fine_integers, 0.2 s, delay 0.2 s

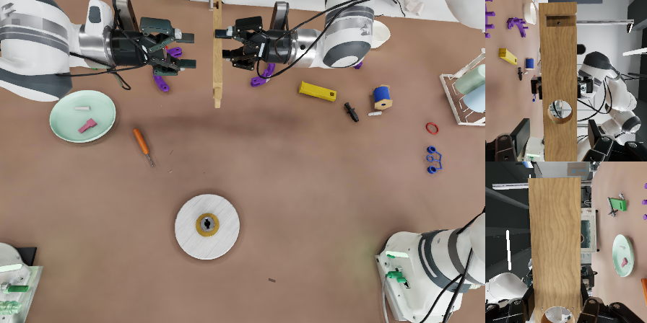R 486 -1 261, -1 100 1, -1 0 -100, 53. L 455 58 264, 1 -100 -1, 0 -1 100, 72. Camera -3 7 706, 38 -11 -92, -4 -99 10
48585,-60,26136,-15658,30,135,5306,45494,5818,26370,15790,129,69,7150

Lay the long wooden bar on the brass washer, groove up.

48585,-60,26136,-15647,37,136,1213,45760,2553,26144,15825,54,-103,7155
